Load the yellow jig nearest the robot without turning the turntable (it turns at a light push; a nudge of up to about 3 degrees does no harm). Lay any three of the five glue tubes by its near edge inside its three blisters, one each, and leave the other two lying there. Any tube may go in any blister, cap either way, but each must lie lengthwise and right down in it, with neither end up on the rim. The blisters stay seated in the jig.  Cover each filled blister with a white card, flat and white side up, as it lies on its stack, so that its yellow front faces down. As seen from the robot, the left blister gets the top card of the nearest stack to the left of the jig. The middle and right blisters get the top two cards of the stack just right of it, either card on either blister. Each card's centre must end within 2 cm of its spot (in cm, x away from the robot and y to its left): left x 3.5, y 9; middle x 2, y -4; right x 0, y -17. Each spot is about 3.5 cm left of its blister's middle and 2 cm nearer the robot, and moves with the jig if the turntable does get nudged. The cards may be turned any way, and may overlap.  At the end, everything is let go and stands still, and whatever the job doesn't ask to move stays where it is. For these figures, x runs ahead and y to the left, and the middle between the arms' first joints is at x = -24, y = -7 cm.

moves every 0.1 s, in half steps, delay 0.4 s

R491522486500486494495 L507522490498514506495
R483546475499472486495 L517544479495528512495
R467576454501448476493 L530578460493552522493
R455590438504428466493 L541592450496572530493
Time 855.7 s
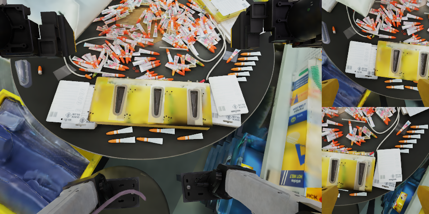C568 R552562313497589546600500506094 L445561304496588548600501508094

R450606425506414460493 L549608439494588534493
R450614425506406456493 L549616439492596538493
R452618424504404454493 L549622439492600540493
R452620426503402452493 L547622439492602540493
R456622428503404452493 L545622437492602540493
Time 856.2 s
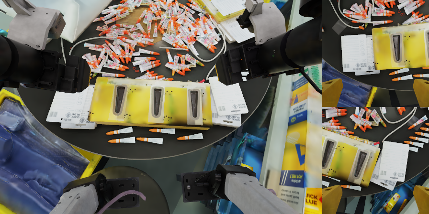C568 R547578305494590542594491532084 L450577297500591542598508483083

R458622430503406452493 L543624440492600542493
R460618434504410454493 L541620442492596540493
R462614436506416456493 L537616446492590538493
R473590451506432464493 L526592459494574532493
R482568465508450472493 L518572467495558526493
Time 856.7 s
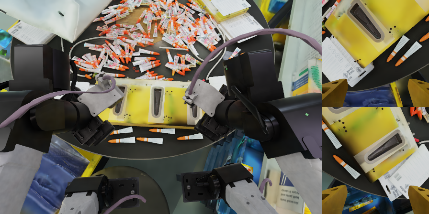C568 R534606287492592537549471582071 L461605283503595532564522426070

R491532488509474483493 L507536488501534516493
R498512500508490492493 L502514498505516510493
R500500508506500498493 L498500508506506504493
R500498506504500498493 L500498506506504502493
R500500504502500500493 L500498506506502500493
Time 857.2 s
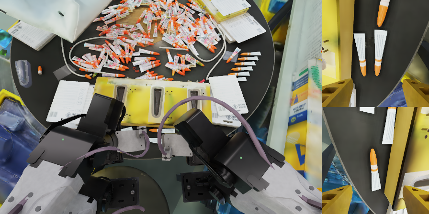C568 R527627274495594534493465594058 L468626273499597523511522403057

R498498504502500500493 L500498506504502500493
R498498504502500500493 L502498504504502500493
R498498502502500500493 L500500504502500500493
R498498502502500500493 L500500502502500500493
R498500502500500500493 L500500500500500500493
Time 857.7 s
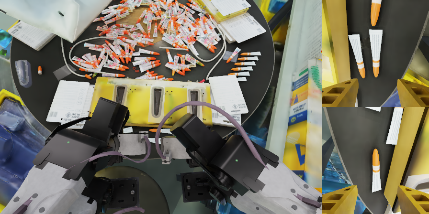C568 R527628274496593536490464593045 L468627273498597524506524403044

R500500502500500500493 L500500500500500500493
R500500500500500500493
R500498500500500502494
hold
hold
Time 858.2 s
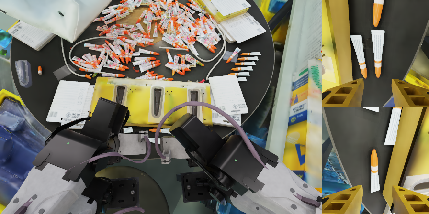C568 R527628275497593537489463592034 L468627273498597525506525403032

hold
hold
L502518504
L505538510500498500500
L502552508
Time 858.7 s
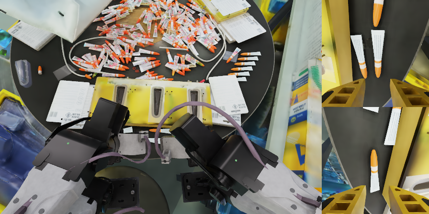C568 R527628275496593537489463592026 L468627273498597525506525403029

L500558502492498502500
L498546500494496502500
L496532498494496500500
L496524498
L498520500
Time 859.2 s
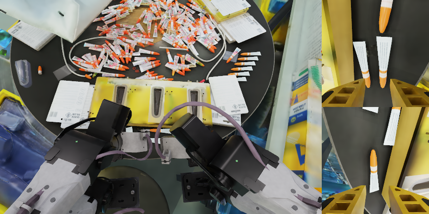C568 R527627275496593537489462592026 L469632276499596528506528404029

L496516496
L496510494
L496506496498498500495
L496504498498498500495
L496504498498498500493
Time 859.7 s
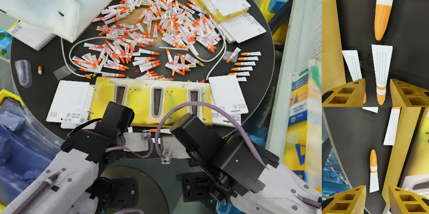C568 R527627275496593537489462592026 L469638277498596526505527404029

L496504498498498500493
L498502498498498500493
hold
hold
hold
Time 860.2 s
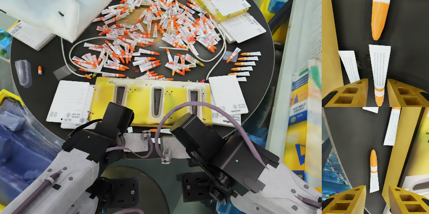C568 R527627275496593537489463592026 L469639277497597526506526404020

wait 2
L500500500500500500495
L500500500500500500495
L500500500500500500495
L500500500500500500495
L500500500500500500495
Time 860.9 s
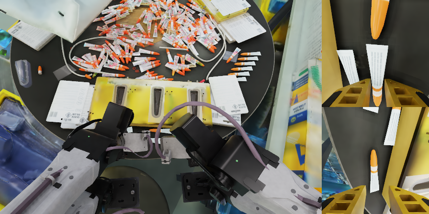C568 R527628275496593537489463592026 L469640276497597525506525403014

L500500500500500500495
L500500500500500500506
hold
hold
hold
